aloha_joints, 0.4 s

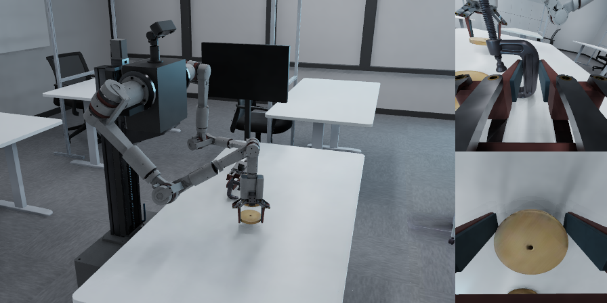R joints 139 -85 -106 -74 16 121 85, 518 -244 31, 0 -2 -100, -93 -36 1, 78. L joints -84 -85 116 -104 -82 67 69, 354 -9 61, -2 -99 -11, -98 0 19, 21. Camera 954 -1671 865, -33 88 -34, 94 35 0
[-1.471, -1.480, 2.020, -1.813, -1.433, 1.161, 1.208, 0.27, 2.433, -1.487, -1.851, -1.292, 0.285, 2.117, 1.479, 1.00]

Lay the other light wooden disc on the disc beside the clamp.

[-1.479, -1.469, 2.036, -1.830, -1.397, 1.158, 1.160, 0.00, 2.539, -1.647, -2.046, -1.153, 0.392, 2.049, 1.065, 0.85]
